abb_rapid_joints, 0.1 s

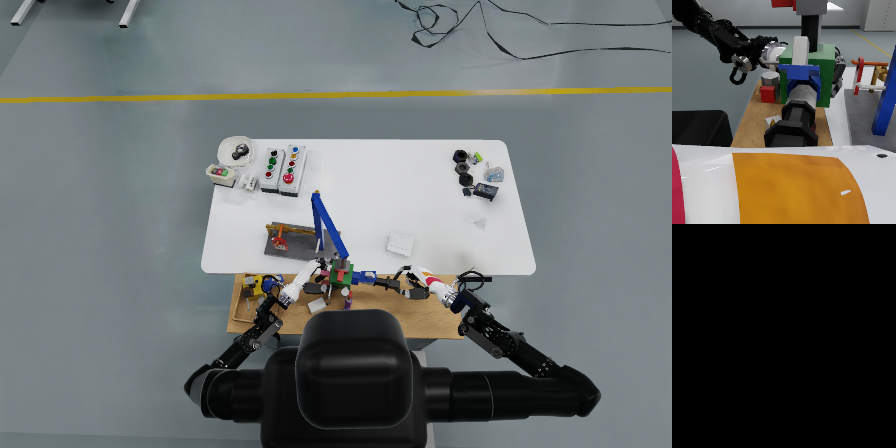R joints 3 -61 51 120 -64 -4 -7, 307 -162 174, -5 97 -26, 100 5 -1, 25, tips -70 112 181, -80 167 200, -69 120 144, -87 119 134, -108 124 126. L joints -3 17 -48 -88 85 8 -21, 332 15 158, -17 -97 16, 99 -17 2, 64, tips -1 129 174, 1 212 182, 17 144 132, 32 153 122, 53 161 116. Camera -15 8 1237, 44 1 -90, 1 -100 -1
T_ROB_R: MoveAbsJ [3.4,-61.1,50.7,119.7,-64.4,-3.7,-6.8], vmax, fine, tool0;
T_ROB_R: g_MoveTo 24.5;
T_ROB_R: Set_thumb [-70.4,112.4,180.9];
T_ROB_R: Set_index [-79.9,166.8,200.2];
T_ROB_R: Set_middle [-69.1,119.8,144.5];
T_ROB_R: Set_ring [-87.0,119.3,134.0];
T_ROB_R: Set_little [-107.9,124.2,126.5];
T_ROB_L: MoveAbsJ [-3.4,16.8,-48.0,-87.9,85.2,7.6,-21.1], vmax, fine, tool0;
T_ROB_L: g_MoveTo 63.6;
T_ROB_L: Set_thumb [-1.0,128.6,174.0];
T_ROB_L: Set_index [1.1,211.7,181.6];
T_ROB_L: Set_middle [16.6,143.6,131.7];
T_ROB_L: Set_ring [32.3,152.7,122.3];
T_ROB_L: Set_little [53.2,161.3,116.1];

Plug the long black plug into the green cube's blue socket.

T_ROB_R: MoveAbsJ [4.0,-60.3,50.5,119.9,-64.7,-3.6,-7.7], vmax, fine, tool0;
T_ROB_R: g_MoveTo 7.2;
T_ROB_R: Set_thumb [-70.4,112.3,180.9];
T_ROB_L: g_MoveTo 48.3;
T_ROB_L: Set_thumb [-1.1,127.8,174.1];
T_ROB_L: Set_index [1.2,211.4,181.7];
